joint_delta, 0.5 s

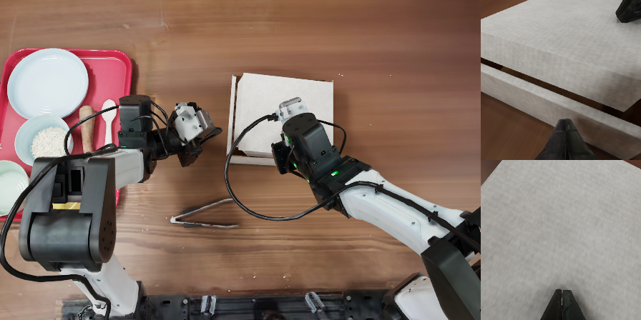R joints 35 92 42 2 9 10, 343 -51 83, 64 24 -73, 35 -94 0, 0. L joints -4 110 42 18 56 45, 362 94 65, 33 -84 -42, -93 -36 0, 0. Camera 45 44 905, 29 0 -96, -2 -100 -1

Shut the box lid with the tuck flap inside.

R509516488513507510500 L503552481567517509500
